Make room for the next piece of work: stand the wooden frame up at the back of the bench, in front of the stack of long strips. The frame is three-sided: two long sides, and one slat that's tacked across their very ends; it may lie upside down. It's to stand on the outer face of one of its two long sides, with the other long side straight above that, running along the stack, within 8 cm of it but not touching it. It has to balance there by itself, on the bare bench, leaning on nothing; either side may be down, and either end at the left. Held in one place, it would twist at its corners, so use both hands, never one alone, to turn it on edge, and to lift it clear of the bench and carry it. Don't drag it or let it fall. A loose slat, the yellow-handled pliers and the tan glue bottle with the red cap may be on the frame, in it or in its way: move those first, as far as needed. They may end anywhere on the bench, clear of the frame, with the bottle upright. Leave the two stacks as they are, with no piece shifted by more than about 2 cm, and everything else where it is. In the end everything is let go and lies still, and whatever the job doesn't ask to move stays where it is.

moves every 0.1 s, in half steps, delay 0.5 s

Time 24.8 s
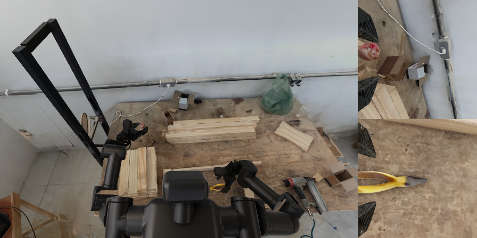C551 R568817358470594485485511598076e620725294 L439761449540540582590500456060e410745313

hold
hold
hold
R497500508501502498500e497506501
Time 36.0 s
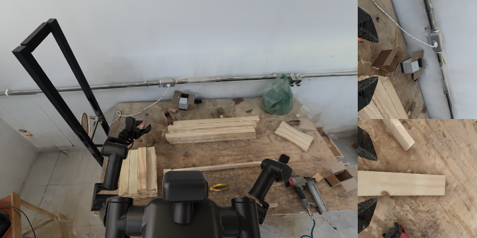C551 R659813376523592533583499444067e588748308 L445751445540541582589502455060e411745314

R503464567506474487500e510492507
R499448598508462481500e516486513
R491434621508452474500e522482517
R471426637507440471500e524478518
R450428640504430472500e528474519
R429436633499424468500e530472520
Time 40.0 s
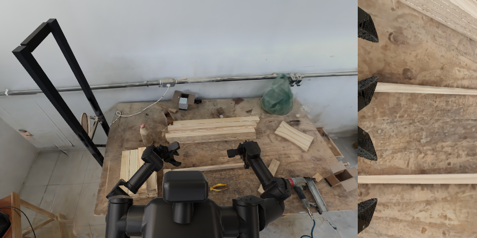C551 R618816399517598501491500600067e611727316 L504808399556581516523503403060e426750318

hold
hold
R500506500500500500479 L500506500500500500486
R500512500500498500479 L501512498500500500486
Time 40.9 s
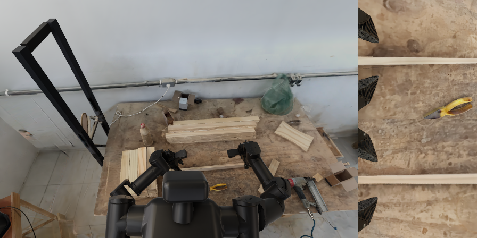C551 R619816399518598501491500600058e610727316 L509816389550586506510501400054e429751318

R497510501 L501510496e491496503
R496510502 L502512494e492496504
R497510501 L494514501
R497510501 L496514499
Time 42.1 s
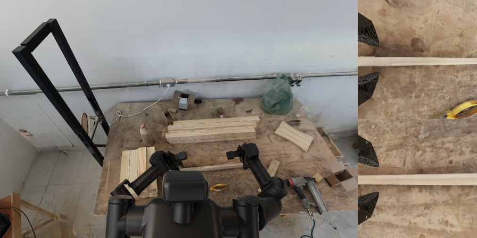C551 R619822399518598501491501600047e608729317 L509822389550587505510500400047e429750319

L494502501
L496502502
hold
hold
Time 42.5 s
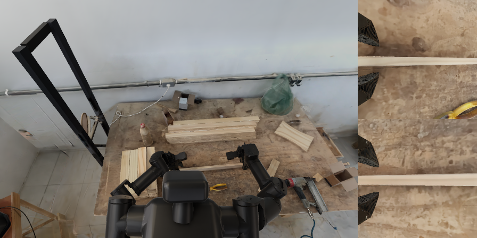C551 R619824399518598501491501600047e608729317 L509823389550586504510500400047e430750319

hold
hold
hold
R500500500502498501460 L498500499502500501460
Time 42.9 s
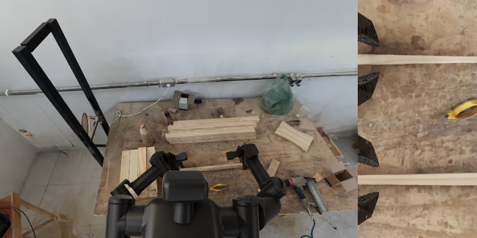C551 R619824399518598501491501600047e607729318 L509824388550587504509500400047e429750319

R500500500500498500460 L500500500502500501460
R502500497500500500463 L501498498500500500463
R501500498500500500482 L501500498500500500481
R502500501500500500485 L500500500500500500485
R502500501500500500485 L500500500500500500485
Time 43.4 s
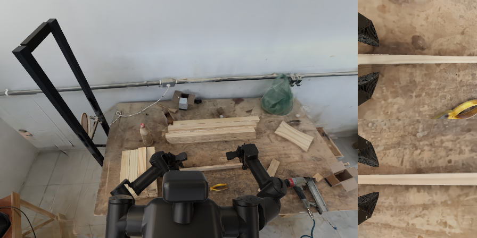C551 R618824400518598502490500600042e607729318 L509824388550587504510500400042e429750319

R502500501500500500485 L500500500500500500485
R502476501504500501490 L501476503504500501490
R501452503509500501490 L501450503507500500490
R503418509513500502490 L502418511513500499490
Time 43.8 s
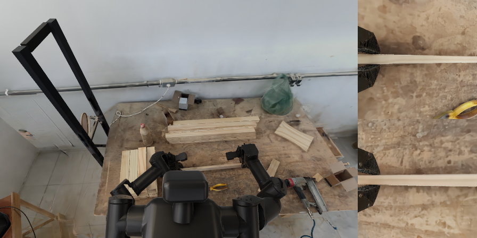C551 R618824399518598501490500599017e608729317 L509824388550587505509500400016e429750319

R506398513515500503490 L504396515516500501490
R507384529519500501490 L506384531519502501490
R507384536521502502490 L508382542522502500490
R508388546523500501490 L507386550523502501490
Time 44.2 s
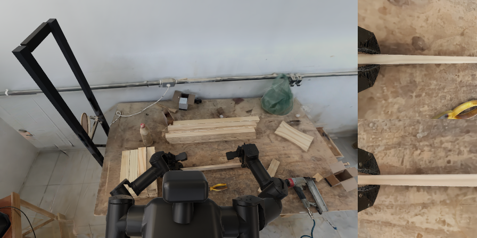C551 R618821400517598504490498599017e609728316 L509821389549587506510502401016e428750319

R508390553523500501490 L508386556525502502490
R507394562525500502490 L507390565526502501490
R507392569528502502490 L507392572529504500490
R508396575531502501490 L507396579532504502490
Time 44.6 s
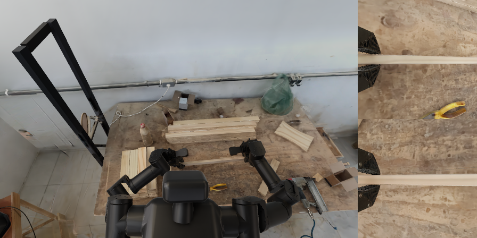C551 R618801404516598515490486599017e617723310 L509802393548586517510513401016e425747322

R508398578534502503490 L508398582534502503490
R509406576537502503490 L510406579537502503490
R509414576539502502490 L508414578539502502490
R507430565541500503490 L507432565539502502490
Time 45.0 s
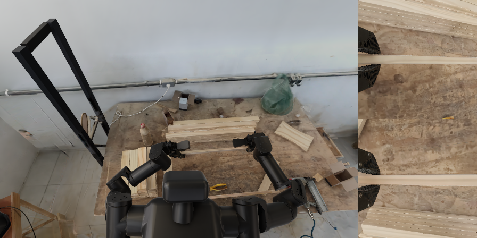C551 R619781415514594531491470595017e620718309 L510781405547583531509530405016e424742329

R508444553541502503490 L507444555539502502490
R506464535537502503490 L505462539538502504490
R504472529537500503490 L504472529538502504490
R504484519537500503490 L504484519538502504490
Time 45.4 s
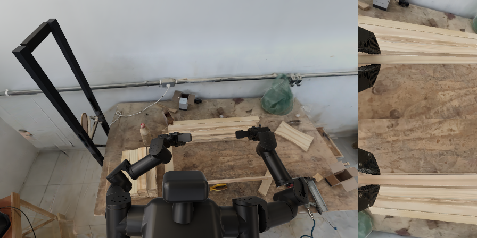C551 R620762431512584553493447585017e621716310 L510762421545574550507553416016e425737335

R502490511538502504490 L503488514537502503490
R502496504537502503490 L503494507536500504490
R503500502537500503490 L502498504537500506490
R500504500537500503490 L502502501538500504490
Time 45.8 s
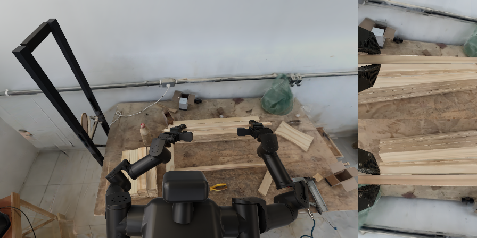C551 R621750442511564576494424565017e621718307 L511751433544556570506576435016e424737335

R499508497536500504490 L498506499537502503490
R499508497536500504490 L499508497536502504490
R499506497536500504490 L499506497536500504490
R501506498528500504490 L501506498527500503490
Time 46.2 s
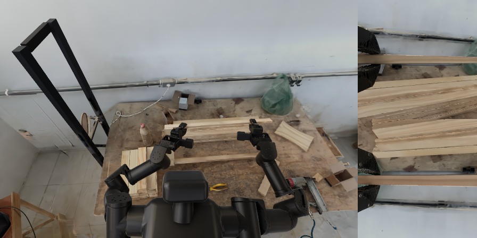C551 R622747445510540591496409540017e620723300 L512747436543535583504591459016e422740330

R501506498519500503490 L500506500519500503490
R502498501511502502490 L500502500512500501490
hold
R502494501
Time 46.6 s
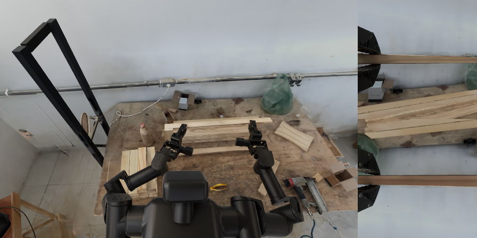C551 R622746446509513599498401513017e616730295 L512746437543511590502599487016e420744324

R502492501 L502496501
R502492501 L502496501
R502494501 L502496501
R502494501 L500496500
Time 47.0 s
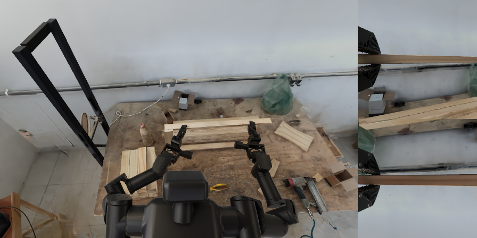C551 R621748445509502600500400502016e613734294 L512747436543501590500600499016e420745322

R499494502
R499496502
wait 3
R500504500 L500504500
R500510500 L500510500
R500514500 L500514500
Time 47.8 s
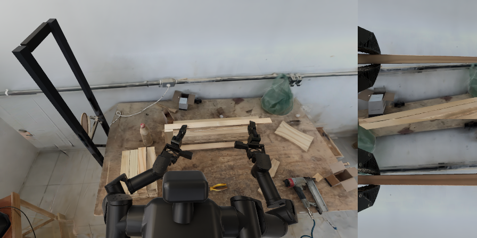C551 R622747445510501600500400501016e613735295 L512747436543501590500600499016e420745322

R500516500 L500516500497500501490
R500514500498498499490 L500514500
R500512500 L500514500
R500514500 L500516500
R498514499 L500516500
R498516499 L500516500
R498516499498500499490 L500516500
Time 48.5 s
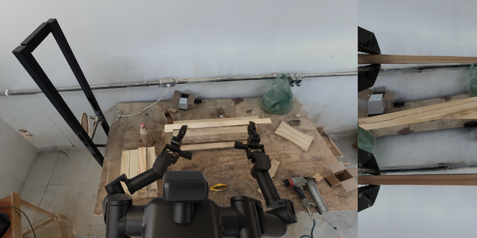C551 R622748445510501600501400501016e612735295 L512748437543501590500600499016e421745322

R498514499 L498514499
R498512499 L498512499
R500514500 L500514500
R500514500 L500514500
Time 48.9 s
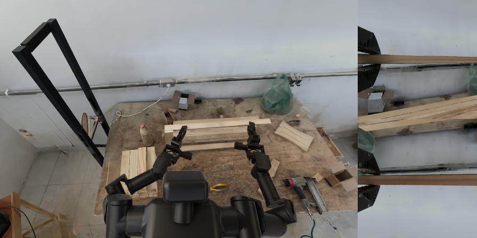C551 R622750446509501600500400501016e612735295 L512750437543501590500600499016e421746322

R499512497 L500510500
R499508497 L498508499
R499508497 L498508499
R498510499 L498508499
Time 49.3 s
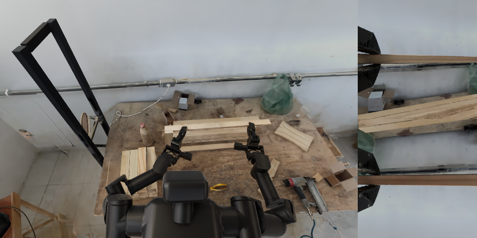C551 R622752446509501600500400501016e612736295 L512752437543501590500600499016e421746322

R498510499 L498508499
R498508499 L500508500
R498508499 L500506500
R498506499 L498506499
R498506499497500501540 L498506499497500501540
R498506499497500501540 L500506500497500501540
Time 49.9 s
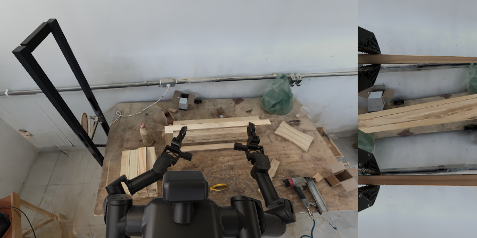C551 R622752446509501600500400501016e611736296 L512752437543500590500600499016e421746321

R498504499499500502540 L500502500497500501540
R498502499500500500540 L500496500500500500540
R498502499500500500540 L500494500503500499540
R498500499500500500533 L502494501500500500534
R500500500500500500519 L502500501500500500521
R500500500500500500508 L501496498500500500509
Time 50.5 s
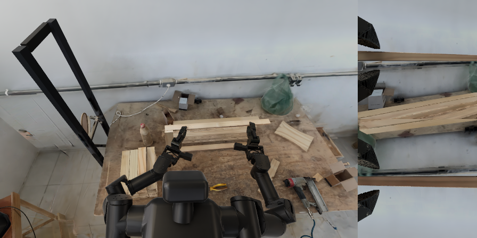C551 R622753446509502600500400502045e611736296 L512753437543502590500600498044e421746321

L501498498
hold
hold
hold
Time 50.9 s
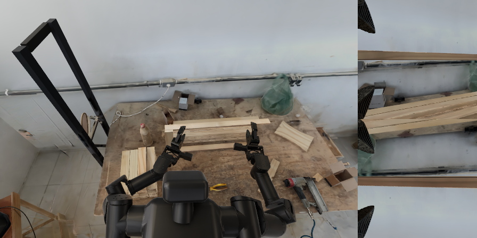C551 R622753445509502600500400502090e611736295 L512753437543502590500600498089e421746321

R502482479 L501482481
R503464459 L502464461
R507444435 L508444433
R508436419 L509436417
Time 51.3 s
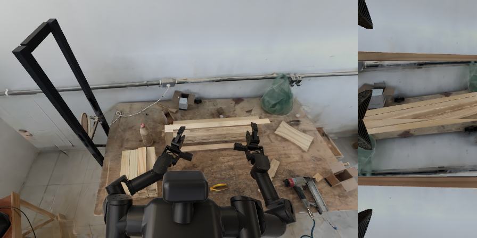C551 R622753445509502600500400502095e612735294 L512753436543502590500600498095e421746321

R506444427 L511442426
R504460440 L509456439
R503482466 L505480467
R502496487 L503496488
L498504499
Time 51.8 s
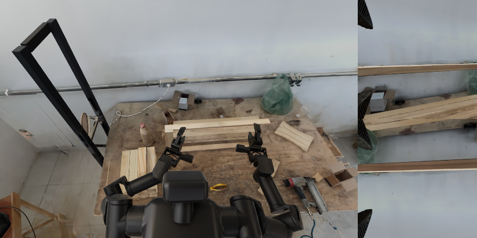C551 R622744436510501600500400501095e615733286 L512744428542502591499600498095e418746319

L498504499
L498504499
L498504499
hold
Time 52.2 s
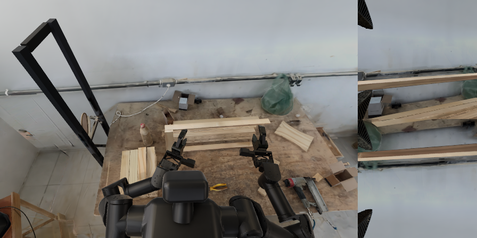C551 R623737427509501600500400502095e619728276 L514736418543501590500600498095e416746317

hold
hold
hold
hold
hold
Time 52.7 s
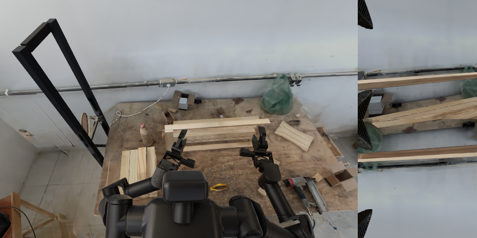C551 R623737427509502600500400502095e619728276 L513736418543502590500600498095e416746317

hold
hold
hold
hold
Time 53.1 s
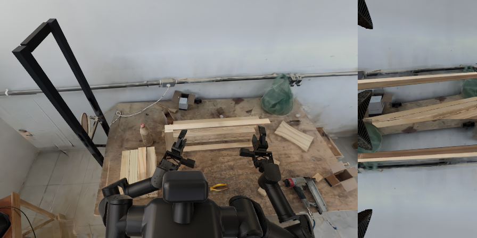C551 R623737427509502600500400502095e619728276 L513737418543502590500600498095e416746317

hold
hold
hold
hold
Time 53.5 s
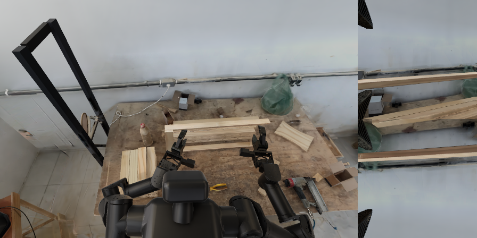C551 R623737427509502600500400502095e619728276 L513737418543502590500600498095e416746317

done
